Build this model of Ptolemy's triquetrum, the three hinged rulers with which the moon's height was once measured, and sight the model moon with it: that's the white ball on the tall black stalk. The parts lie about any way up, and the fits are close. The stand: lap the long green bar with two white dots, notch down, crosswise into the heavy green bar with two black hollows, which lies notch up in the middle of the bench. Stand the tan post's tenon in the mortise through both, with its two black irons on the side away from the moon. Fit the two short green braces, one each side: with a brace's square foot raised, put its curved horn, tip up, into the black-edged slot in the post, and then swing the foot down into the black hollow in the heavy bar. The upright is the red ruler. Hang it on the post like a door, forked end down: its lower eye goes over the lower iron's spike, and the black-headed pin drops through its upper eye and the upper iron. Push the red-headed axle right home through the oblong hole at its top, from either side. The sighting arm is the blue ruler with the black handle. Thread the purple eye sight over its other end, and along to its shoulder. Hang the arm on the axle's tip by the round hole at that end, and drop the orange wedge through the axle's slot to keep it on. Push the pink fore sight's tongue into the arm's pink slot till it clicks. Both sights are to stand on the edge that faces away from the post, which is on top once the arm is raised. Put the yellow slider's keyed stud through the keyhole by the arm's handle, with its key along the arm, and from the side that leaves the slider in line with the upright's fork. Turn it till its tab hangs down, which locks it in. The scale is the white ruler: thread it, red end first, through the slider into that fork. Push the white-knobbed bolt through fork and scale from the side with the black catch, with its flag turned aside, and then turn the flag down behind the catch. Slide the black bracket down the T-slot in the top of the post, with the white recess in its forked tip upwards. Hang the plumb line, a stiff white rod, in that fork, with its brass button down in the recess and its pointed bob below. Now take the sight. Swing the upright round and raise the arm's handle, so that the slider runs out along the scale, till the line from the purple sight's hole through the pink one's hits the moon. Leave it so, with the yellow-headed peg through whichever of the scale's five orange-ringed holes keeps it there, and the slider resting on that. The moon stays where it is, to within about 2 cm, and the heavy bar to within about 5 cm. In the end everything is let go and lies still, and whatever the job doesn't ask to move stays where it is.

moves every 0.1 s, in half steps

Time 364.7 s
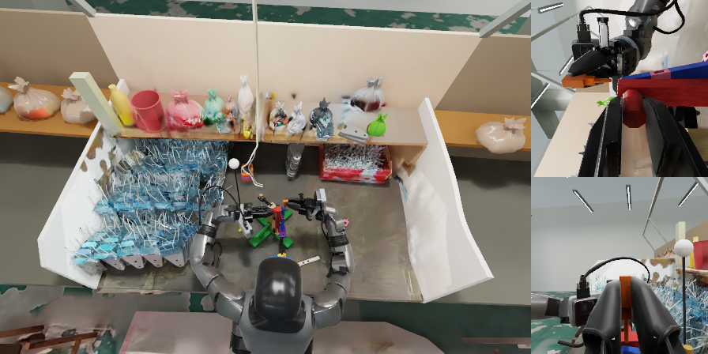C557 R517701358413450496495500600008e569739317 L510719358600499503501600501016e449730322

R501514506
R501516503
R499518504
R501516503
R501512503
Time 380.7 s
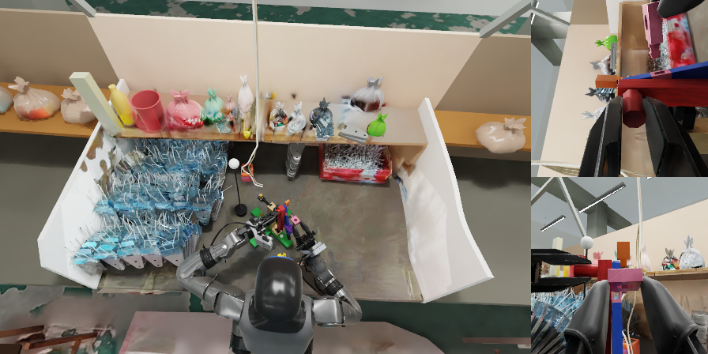C557 R528722350457434561583497556024e574758286 L514719357583499556500600502016e440734310

R493498496
R494498494
R494498494
R496498492
R494498491
R494498491
R494498491
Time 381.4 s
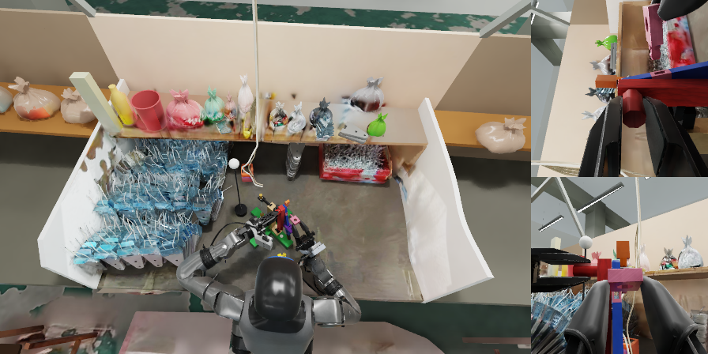C557 R528722350457434562583497555024e573759286 L514719357583499556500600502016e440734310

R496498492
R496498492
R496498495
R496498495
R497498493
R497498493
R498498496
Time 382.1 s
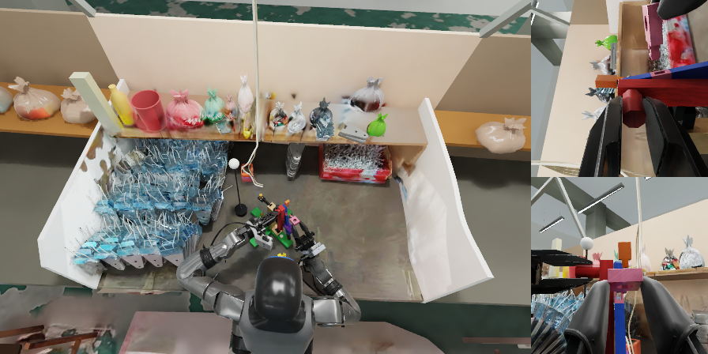C557 R527721349457433561583498556023e573759286 L514719357583499556500600502016e440734310

R498498496
R498500496
R498500496
R498498496
R498498496
R498498496
R498500496
R498498496
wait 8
R499504502
R495504504
R496506507503500499490
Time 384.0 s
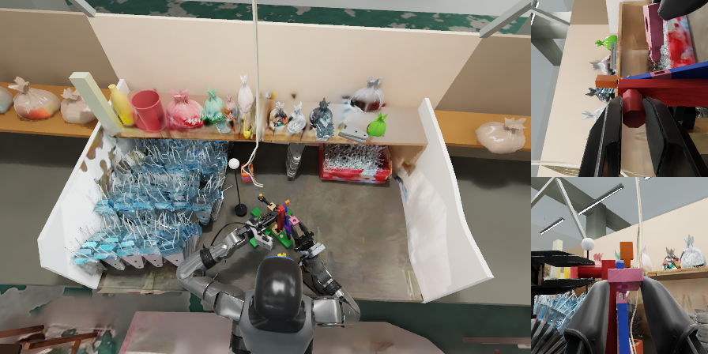C557 R527722349458433561583499556023e573759286 L514719357583499556500600502016e440734310

R494506508
R495504504
R495502504
R495500504
R494500506
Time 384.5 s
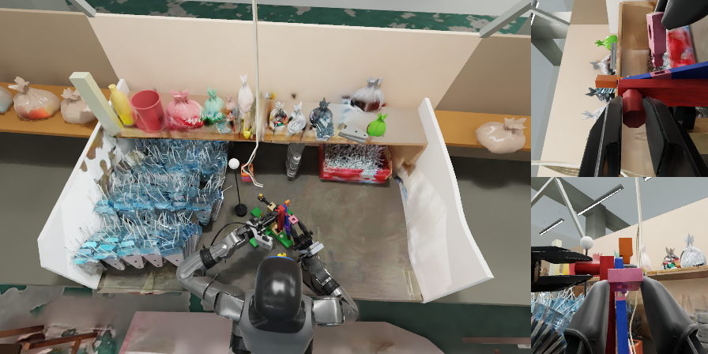C557 R526722351458433561583499556023e571760287 L514719357583499556500600502016e440734310

R494502506
R494502506
R494500506
R494500506
R494500506
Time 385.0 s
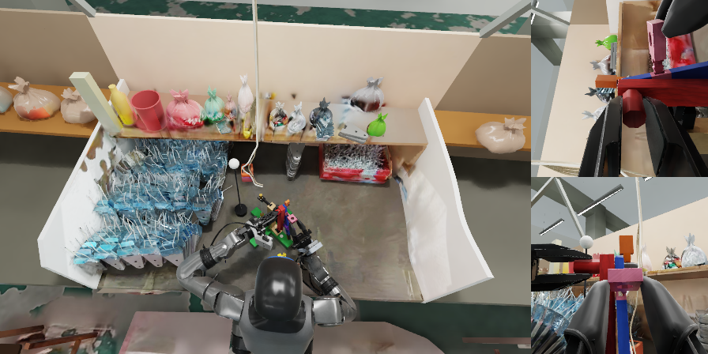C557 R525723352458432561583499556023e570760288 L513719357583499556500600502016e440734310

R494502506
R493502507
R493504507
R493504507
R494504506 L502502497
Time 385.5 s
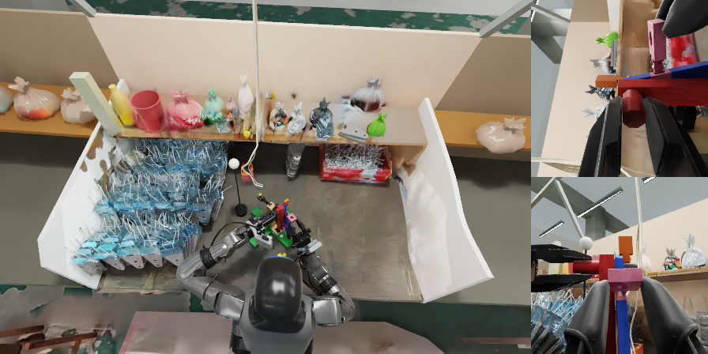C557 R525722353459431560583499556023e570760289 L513719358582498557501600502016e440734310

R494504506 L502502497
R495504504 L502502497
R495504504 L502502497
R495504504 L502502497
R495504504 L502502497
R495504504 L502502497
R500500500500500500490 L502502497
L502502497
L502502497
L502502497
R501500498 L502502497
R503498495 L502502497
R503498495499494497490 L502502497
R503498495499490494490
R504498498498492496490
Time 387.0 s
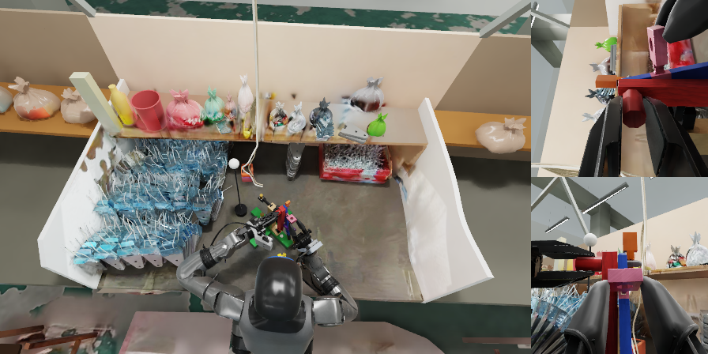C557 R525723352455433559581497558023e571759288 L514719357584499555500600502016e440734310

R504494498 L497500505
R503494499 L497498505
R504494498 L497498505
R502494497 L497500505
R504494498 L497500505
R503494499 L497498505
R503494499 L497498505
R503494499 L497500505
R503494499 L497498505
R504494498 L497500505
R503494499 L497500505
R501494498 L497500505
R501496498 L497498505
R502496497 L497500505
R501496498 L497500505
R501496498 L497500505
R501496498 L498500503
R501496498 L498500503
R501496498 L498500503
R501496498 L498498503
